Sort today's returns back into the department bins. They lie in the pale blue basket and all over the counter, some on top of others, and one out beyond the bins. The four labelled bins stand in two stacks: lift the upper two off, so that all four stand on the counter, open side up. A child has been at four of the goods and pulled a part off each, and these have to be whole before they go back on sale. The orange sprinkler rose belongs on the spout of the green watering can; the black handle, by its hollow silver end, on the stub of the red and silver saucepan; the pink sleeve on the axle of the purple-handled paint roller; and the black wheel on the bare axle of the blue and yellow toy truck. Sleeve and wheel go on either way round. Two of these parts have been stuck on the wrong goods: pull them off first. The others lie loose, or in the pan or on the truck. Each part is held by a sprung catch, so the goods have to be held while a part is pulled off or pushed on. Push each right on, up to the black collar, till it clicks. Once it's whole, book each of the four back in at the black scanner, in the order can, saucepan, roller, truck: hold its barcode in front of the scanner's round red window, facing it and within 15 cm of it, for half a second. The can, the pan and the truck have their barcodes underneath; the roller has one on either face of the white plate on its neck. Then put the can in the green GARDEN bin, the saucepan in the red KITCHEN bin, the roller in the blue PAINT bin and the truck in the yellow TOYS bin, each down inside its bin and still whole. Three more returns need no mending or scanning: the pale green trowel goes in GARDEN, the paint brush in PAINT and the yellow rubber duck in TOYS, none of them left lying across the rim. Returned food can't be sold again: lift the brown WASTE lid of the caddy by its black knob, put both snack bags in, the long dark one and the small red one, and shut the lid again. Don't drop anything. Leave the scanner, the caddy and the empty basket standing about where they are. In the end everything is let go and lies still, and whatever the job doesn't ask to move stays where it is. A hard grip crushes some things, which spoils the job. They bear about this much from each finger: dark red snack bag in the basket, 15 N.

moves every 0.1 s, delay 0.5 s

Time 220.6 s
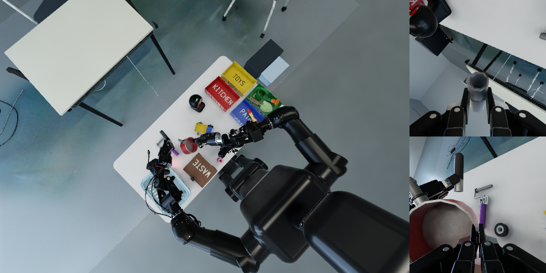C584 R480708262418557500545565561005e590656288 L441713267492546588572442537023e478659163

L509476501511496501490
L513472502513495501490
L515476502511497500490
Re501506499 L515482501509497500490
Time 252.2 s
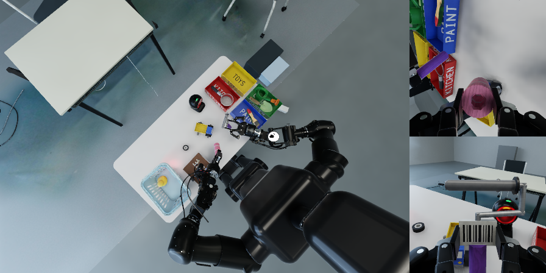C584 R530710289407518532530490595046e650679276 L520716248529568567537427558037e480624173

L494490507515508507490
L496490506515509507490
L495490506515508507490e494516490
L496490507515508507490e494519488
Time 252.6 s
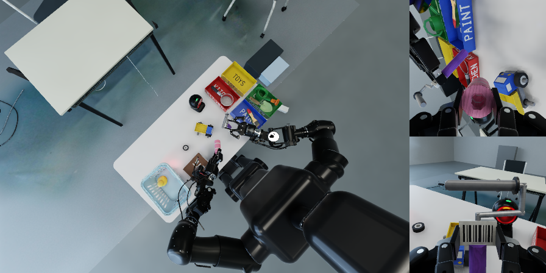C584 R530710289407518532530490595046e650679276 L520711250533554577550420534037e479626171

L494489507515507507490
L496489508515508507490
L498489510516509507490
L501493511511506505490e498519495
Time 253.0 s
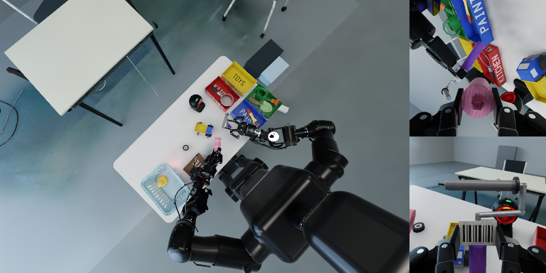C584 R530710289407518532530490595046e650679276 L519706253540540583561421508037e478630170

L502498510505503503490e497517492
L499500507
L499501506502500501490
L501499507502501501490
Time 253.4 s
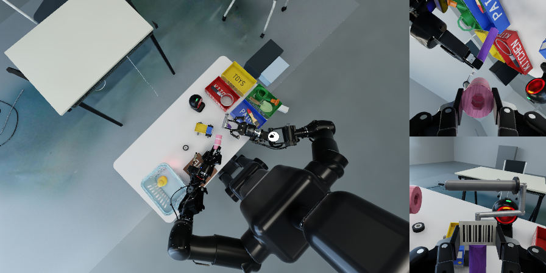C584 R530710289407518532530490595046e650679276 L518700256547525585569429483037e476635167

L503499507502502501490e499512497
L503498507503502501490e499513495
L498502503
L499503500
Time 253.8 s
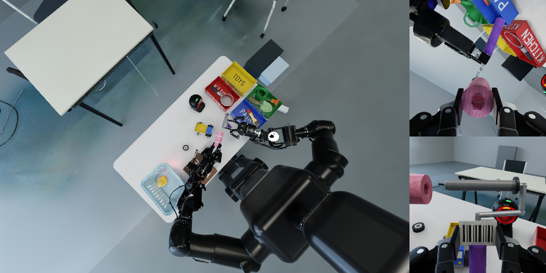C584 R530710289407518532530490595046e650679276 L518698259550520584570434474037e476640166

hold
hold
hold
L502501501500502501490
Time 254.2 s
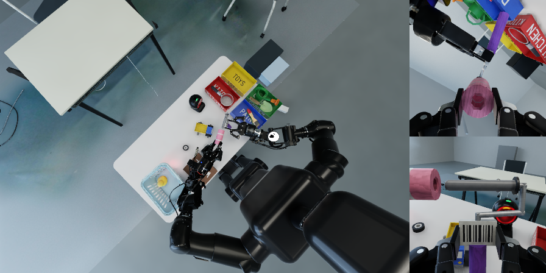C584 R530710289407518532530490595046e650679276 L519697262551518584571436470037e476643166

L503501501500504502490
L502500504
L502499506e500507498
L501499505e499509494
L499501503
L498502503
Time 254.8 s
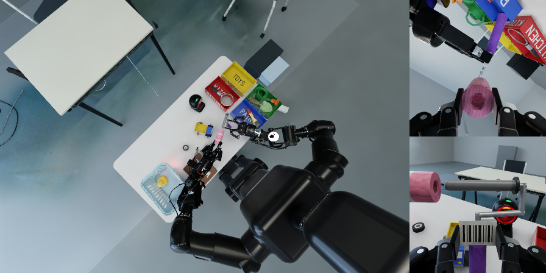C584 R530710289407518532530490595046e650679276 L520698262552518583571436469037e476644166

L500501504
L501501505
L501500505e500509498
L501500505e500510497
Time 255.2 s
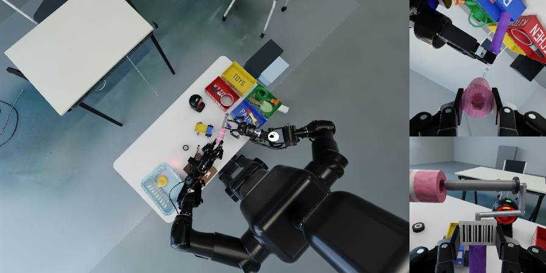C584 R530710289407518532530490595046e650679276 L521697264554518582571437467037e476646166

L500501505499498499490
L501501507
L502501507
L502500507
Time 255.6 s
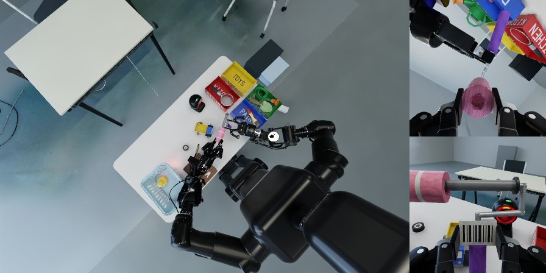C584 R530710289407518532530490595046e650679276 L521697266554518582571437468037e476647167

L501500507e502508502
L501499508501500500490e502510501
L501501507
L502501507
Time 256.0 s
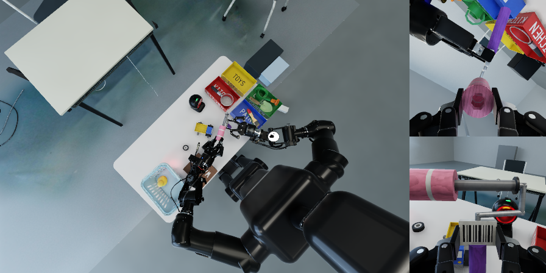C584 R530710289407518532530490595046e650679276 L521697268552518583571437469037e476649166

L501500507
L501500507
L501500508
L501500508
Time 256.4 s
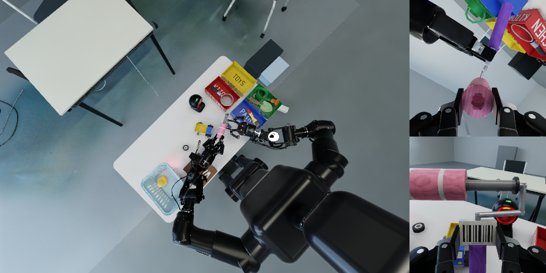C584 R530710289407517532530491595046e650679276 L522696271552518583571437469037e477651168

L501499508e502507502
L501499508e502508502
L501501507
L502501507
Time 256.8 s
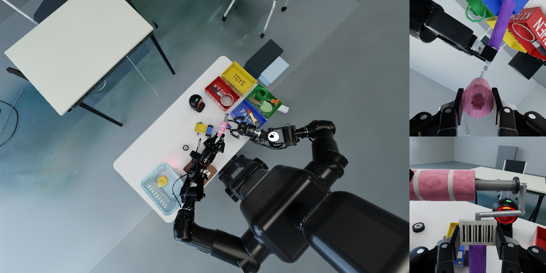C584 R530710289407518532530490595046e650679276 L523696273552517583571437469037e478652169

L502501507
L502500508
L502500508
L502499507
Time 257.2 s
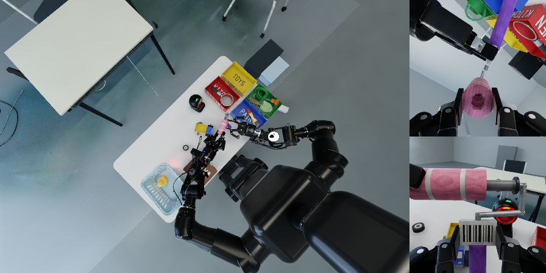C584 R530710289407517532530491595046e650679276 L524696276553517583571437468037e478654171

L501499506499501498490
L501499506499501495490e504510503
L501499506499501494490e504512502
L501501504498501493490
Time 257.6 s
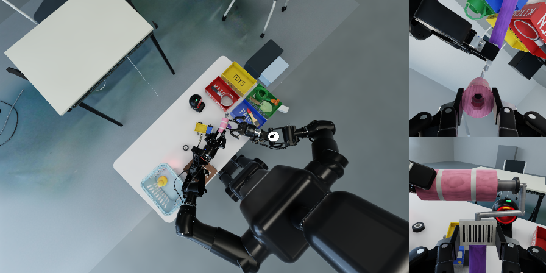C584 R530710289407518532530490595046e650679276 L525696279552517583571437469037e479655173

L501500504497501493490
L501500505498500494490
L502500505498500494490
L502500504498501493490
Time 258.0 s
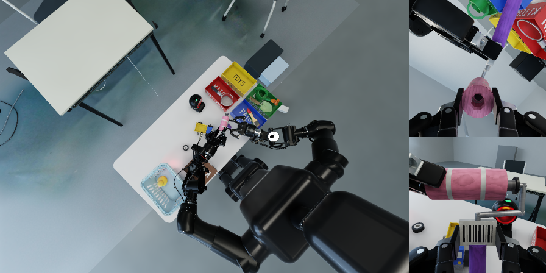C584 R530710289407517532530490595046e650679276 L525695281554516583568434468037e480657175

L501500504498501493490e505513501
L501500504498501494490e506514500
L501501504498500493490
L502501505499500493490
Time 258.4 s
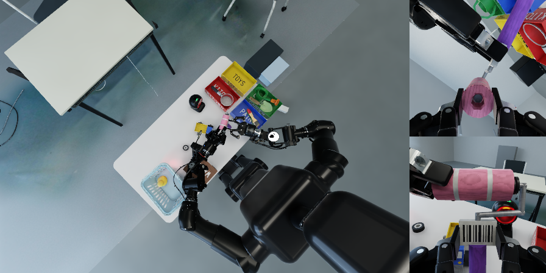C584 R530710289407518532530490595046e650679276 L526695283556513582561427470037e482660176

L502500505499501493490
R499499497 L500500500500500500490
R499499496 L500500500500500500490
R499499496
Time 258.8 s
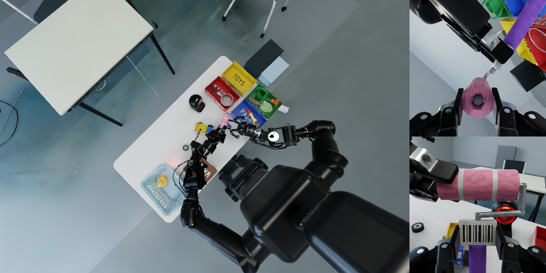C584 R530710289407518532531490595046e650679276 L526695284558511581554420472037e483663177

R499499497
R499499497
R499499497
R499499497 L501500501500500500522
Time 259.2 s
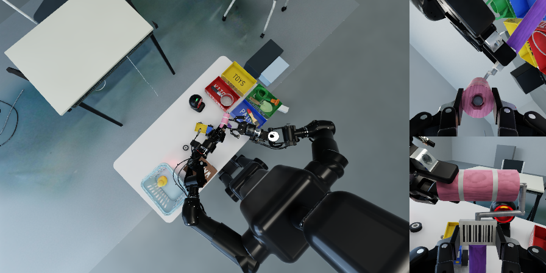C584 R530710290407518533531490594046e650679276 L526695285559508580549418472037e485665178

R499499497 L501500501500500500522
R499499498 L501500501500500500519
R500500503 L500500500500500500505
R500500502
hold
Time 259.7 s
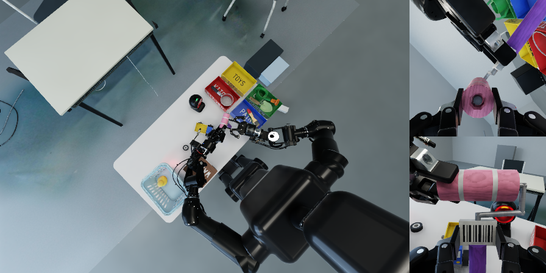C584 R530710289407518532531490595046e650679276 L526695285559508580549417472037e485665178

hold
hold
hold
L490500488
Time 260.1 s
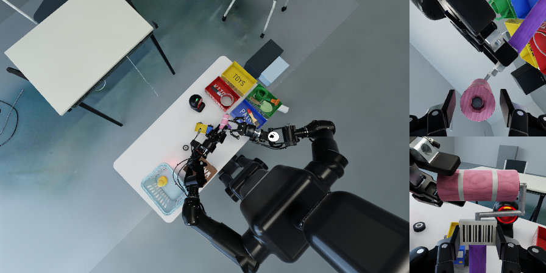C584 R530710288407518531530490595046e650679276 L527695285559508580549417472057e485665178

L481499477499500501500
L474501470
L484500481
R494505511497503502490 L482508484495500506510e494497481
R487511521493507504490 L478513482492500511510e492492481
R487511518493506504490e486517491 L474511484493499510507
